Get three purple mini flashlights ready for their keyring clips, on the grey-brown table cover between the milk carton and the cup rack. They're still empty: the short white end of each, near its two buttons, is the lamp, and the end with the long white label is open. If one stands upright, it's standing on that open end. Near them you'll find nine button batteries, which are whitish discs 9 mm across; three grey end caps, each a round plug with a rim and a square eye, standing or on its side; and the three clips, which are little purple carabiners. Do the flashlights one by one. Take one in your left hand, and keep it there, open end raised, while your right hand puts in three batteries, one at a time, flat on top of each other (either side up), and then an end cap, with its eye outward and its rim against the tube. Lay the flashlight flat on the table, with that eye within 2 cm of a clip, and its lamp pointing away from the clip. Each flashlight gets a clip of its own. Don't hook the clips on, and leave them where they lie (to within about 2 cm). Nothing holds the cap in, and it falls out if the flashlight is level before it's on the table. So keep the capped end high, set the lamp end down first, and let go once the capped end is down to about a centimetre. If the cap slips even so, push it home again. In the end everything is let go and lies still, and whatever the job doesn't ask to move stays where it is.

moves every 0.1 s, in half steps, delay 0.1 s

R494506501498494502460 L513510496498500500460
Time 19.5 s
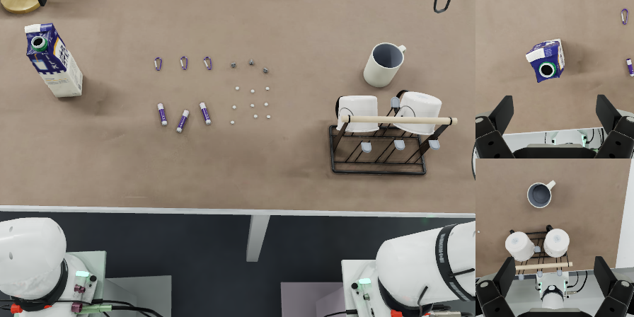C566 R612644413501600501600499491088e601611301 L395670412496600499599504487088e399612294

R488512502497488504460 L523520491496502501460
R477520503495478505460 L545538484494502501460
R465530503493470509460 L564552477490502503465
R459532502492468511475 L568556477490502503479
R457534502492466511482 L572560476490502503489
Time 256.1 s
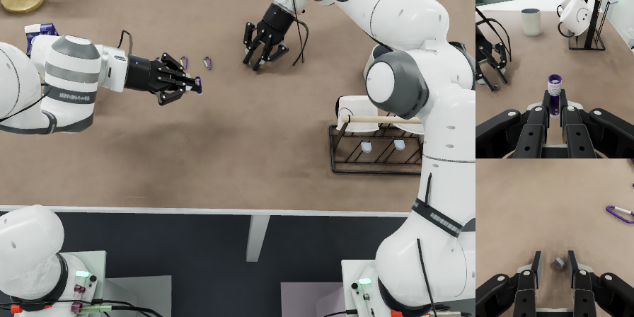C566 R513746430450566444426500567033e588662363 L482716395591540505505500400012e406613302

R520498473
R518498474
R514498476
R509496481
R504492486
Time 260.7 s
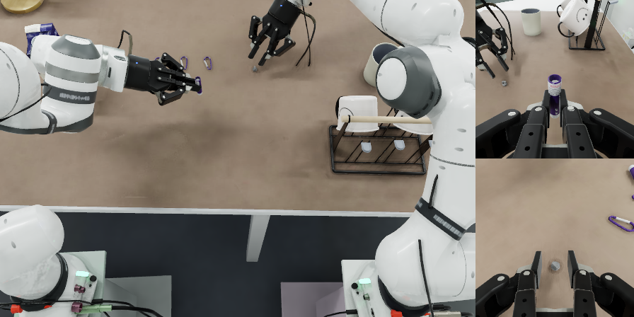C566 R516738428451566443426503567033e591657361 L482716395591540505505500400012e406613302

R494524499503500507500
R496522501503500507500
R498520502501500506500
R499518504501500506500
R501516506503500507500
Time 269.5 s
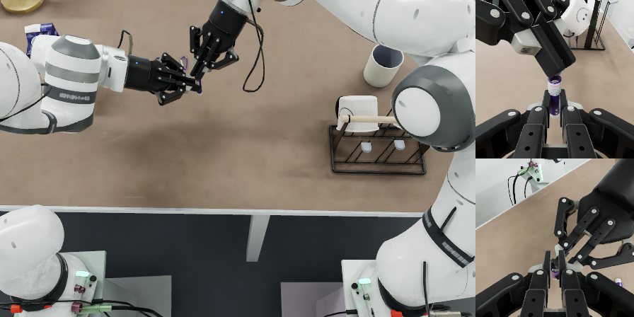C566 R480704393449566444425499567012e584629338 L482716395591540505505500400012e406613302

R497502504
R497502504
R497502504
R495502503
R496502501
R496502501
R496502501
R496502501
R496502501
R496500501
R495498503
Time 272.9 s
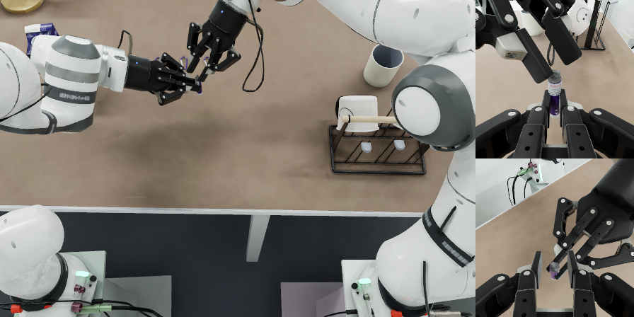C566 R480704393449565444426499567033e584629338 L482716395591540505505500400012e406613302

hold
hold
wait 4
R507494507
R512486512
R530476532
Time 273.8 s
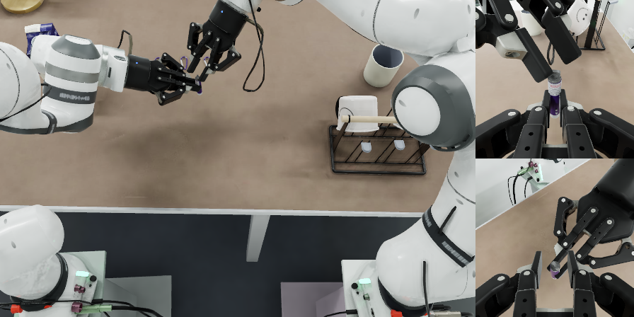C566 R480704393450566444425500567033e584629338 L482716395591540505505500400012e406613302

R548472549
R566482560
R578494562
R571506554
R572516547 L500496502499496504490
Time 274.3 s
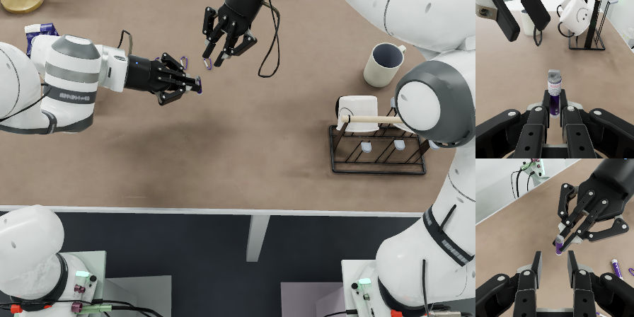C566 R491700402450567445426501568033e586630339 L482716395591540505505500400012e406613302

R575522541499496506500 L499492506499494506490
R580524537501496506500 L499488506499492508490
R561518527501496506500 L499488504499492508490
R563518527503496507500 L497480506498488512490
R569520528503494507500 L495472509497482518490
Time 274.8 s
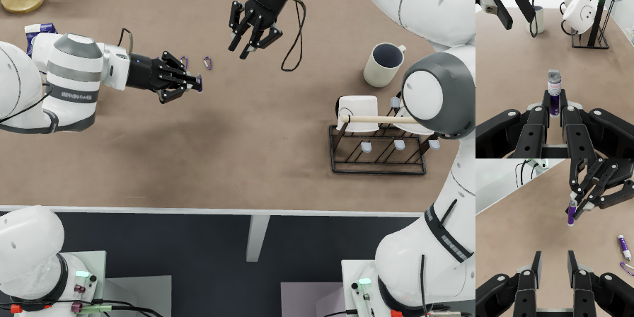C566 R504704409450566444427503568033e590632342 L482716397590542506507500400012e407613301

R580522532503494507500 L492464511497478524490
R563518525501496506500 L493466505499482522490
R567518528501496508500 L492464503499480524490
R568520530503496507500 L490468503498478526490
R578522533503494507500 L487468506496476530490
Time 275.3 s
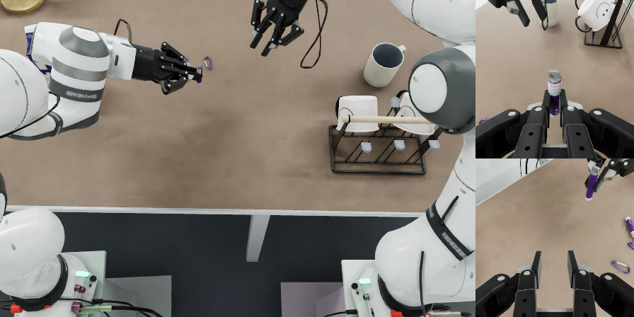C566 R517707414450566444427503568033e594633344 L482712401585551514517499402012e411613293

R563518527503494507500 L488476500497482524490
R565518529503496508500 L486474502496482526490
R568520530503496508500 L483476506494480525490
R580522534503496507500 L482474510494478529490
R563516527503494507500 L485478504495482523490
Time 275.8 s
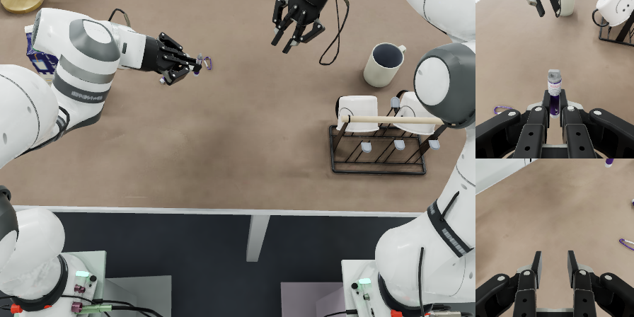C566 R531711419450566444427503568033e598635347 L481707403576562522529499404012e415614285

R538510517503494508500 L485482508492476527490
R513504510503494508500 L480488513489470533490
R501502504503494507500 L477508519486464538490
R500500502503494505500 L477524523484462540490
R500500500503494505500 L475542523482460542490
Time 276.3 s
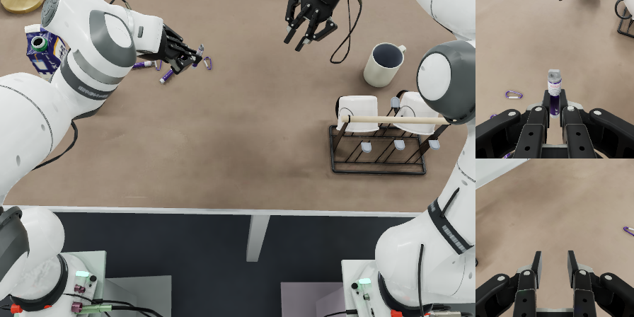C566 R537713422450566444427502568033e600637348 L481705407561575527543498410012e419616281

R500500500503496505500 L472554524480460542490
L470558528478460539490
L468560530479460537490
L468562530477458537490
L466566527474458539490
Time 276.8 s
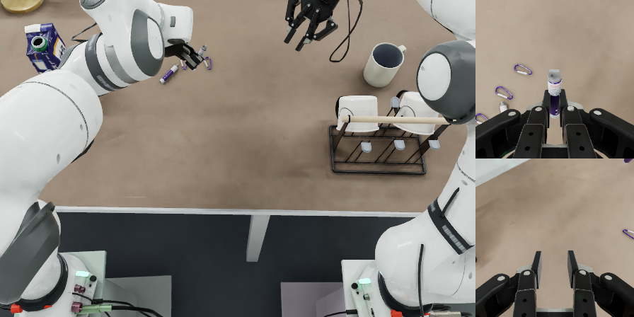C566 R537713422450566444425500566033e600637348 L481712411538588527562497421012e427619286

L464570523470458538490
L460574525468458540490
L456580524466458542490
L454584526464458541490
L454592526466460542490
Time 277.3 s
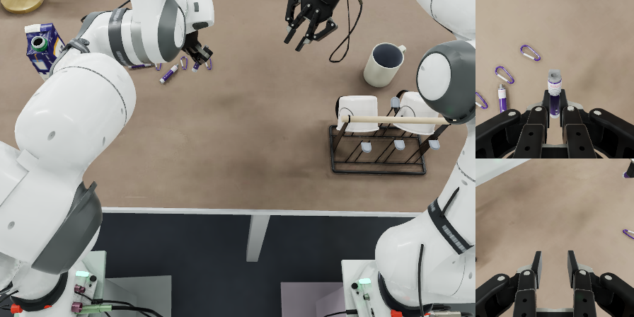C566 R537713422450566444425500566033e600638349 L481719416521596516577494437012e437624294

L456596524468464538490
L457586518477470533490
L460584513484478528490
L463578505489484523490
L468574499489488519490
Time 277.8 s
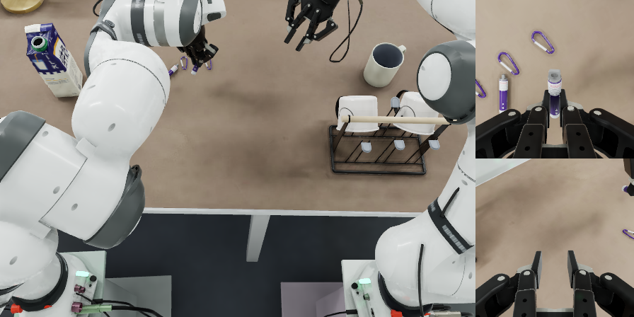C566 R537713422450566444425500566033e600638349 L479728420508600505586496450012e448632303

L468568498490490517490
L468564499490490515490
L470564500490488513490
L470564500490488513490
L472566500490488513490
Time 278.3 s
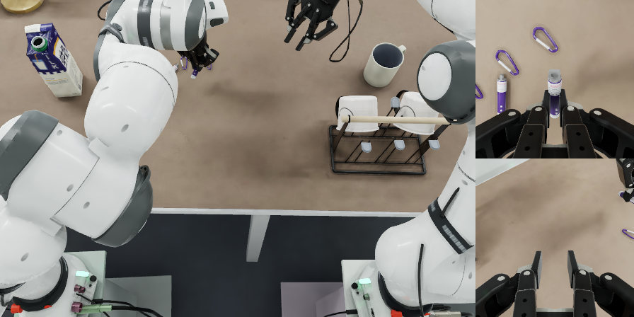C566 R537713422450566444425499567033e600638349 L478733419505600504587498450012e450635304

L472562500492490511490
L474556500492490511490
L474552500492490511490
L473548502493490509490
L473548502493490509490
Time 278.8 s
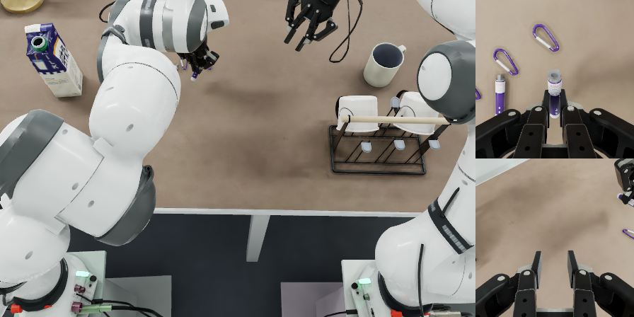C566 R537713422450566444425500567033e600638349 L478735419504600503587498451012e451636305

L474548500493490509490
L476544501495492509490
L482534501497494510490
L490520501499496508490
L496508499
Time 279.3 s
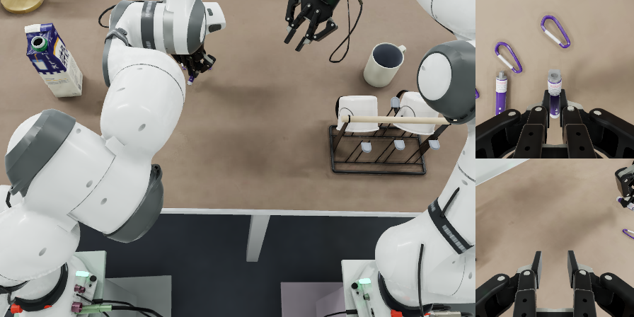C566 R537713422450566444425500567033e600638349 L475740420501600500589499455012e453639306

hold
L500494498
L500492498
L498492498
L499494496
L501494496
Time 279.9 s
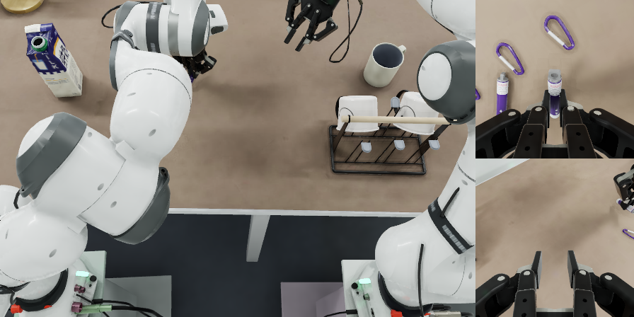C566 R537713422450566444425500567033e600638349 L475741420499600501589502455012e455641306

L501496494
L503496494
L503496494
L503502494496502499490
L503506494492502501490
L502514498487502504490
L501520504485502506490
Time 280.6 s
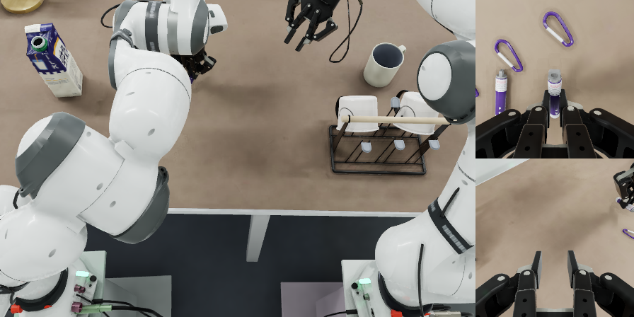C566 R537713422450566444425500567033e600638349 L475741419499600498589500455012e455641307

L498520512489500509490
L494524517488500510490
L492526517488500514490
L490526517490502517490
L487526520487502520490
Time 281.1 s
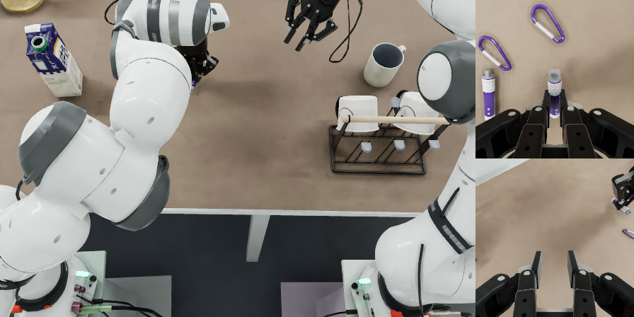C566 R537713422449566444425499567033e600638349 L477742417500599489589495455012e455642312

L487526520485502522490
L487526522483502524490
L484524524483502524490
L484522524489502521490
L484520524496502518490
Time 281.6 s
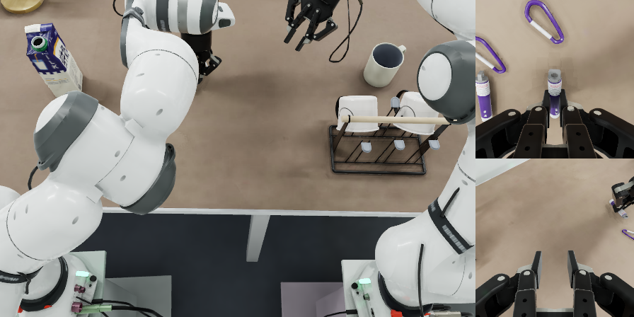C566 R537713422449566444425499567033e600637348 L477744417495597477589494456012e456647319

L485516520500502514490
L486514514502502512490
L486512512502502512490
L486512512502502512490
L488510510501502508490
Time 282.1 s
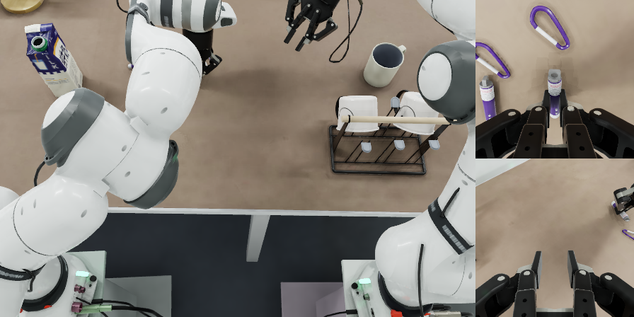C566 R537713422449566444425499567033e600637348 L476745419491597476589497455012e457650322

L492510511
L495506507
L497502504
hold
hold
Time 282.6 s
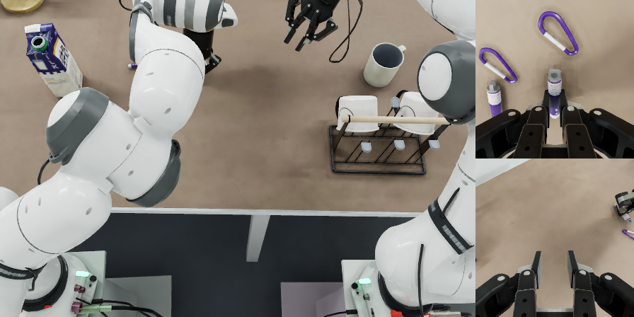C566 R537713422449566444425499567033e600637348 L475746420488596476589500454012e457652323

L500500498500500500514
L500500498500500500514
L500498498500500500514
L500498498500500500507
L498488498
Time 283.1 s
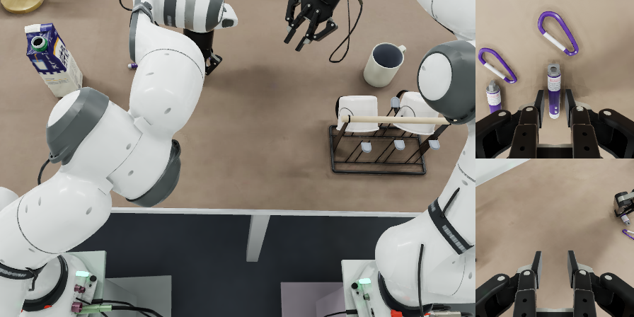C566 R537713422449566444425499567033e600637348 L475747420488596476589500454026e457652323

L497478495
L491470480
L485462464
L476466440
L471474419
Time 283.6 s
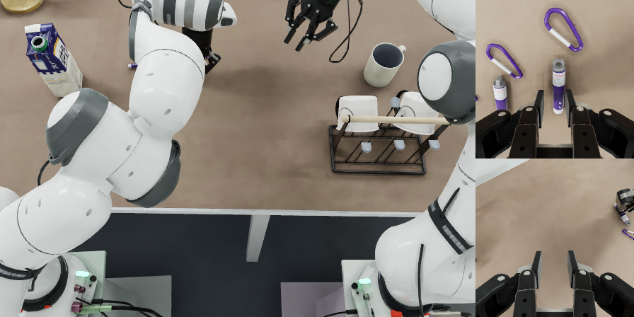C566 R537713422449566444426499567033e600637348 L474745420486596477589502454026e457651322

L474484424
L475498432499500492477
L478510442501500492477
L483520463501500492478
L491524477501502492492
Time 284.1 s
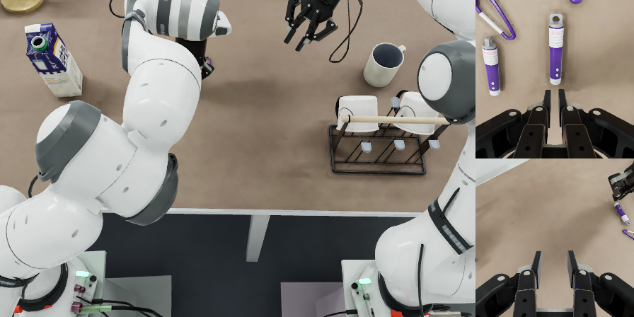C566 R537713422449566444426500567033e600637348 L470743411485596476590503456007e457646314

L496520487501502492500
L505516497501504492500
L508512503501504492500
L509510507501504492497
L510508514501504492497
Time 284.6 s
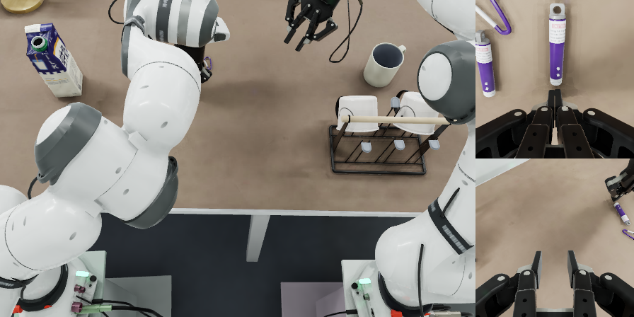C566 R537713422449566444426500567033e600637348 L469746410485596476590503456003e457646314

L511506520501502492497
L513506520501502492500
L512506518501502492500
L510506512501502494500
L509506507501502494500
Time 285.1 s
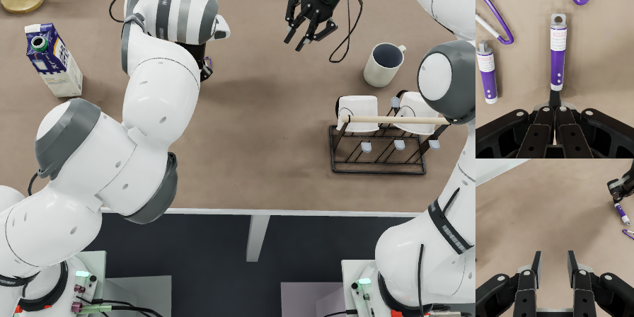C566 R537713422449566444426500567033e600637348 L470746412486596476590502456000e457647315

L509506505501502494500
L510506503
L508506503
L507506505
L505506505
L503504505
